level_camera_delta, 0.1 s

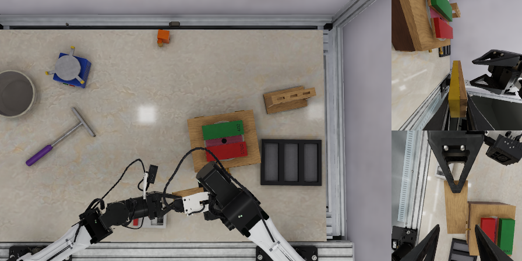R 32 1018 -132, -37 93 -6, -18 0 98, 61. L -43 1050 -146, 96 21 17, 21 -98 4, 23. Camera 1230, 1 100 5, 100 -1 0

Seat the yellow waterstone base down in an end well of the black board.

R509490498499501500501 L500499500520504504477
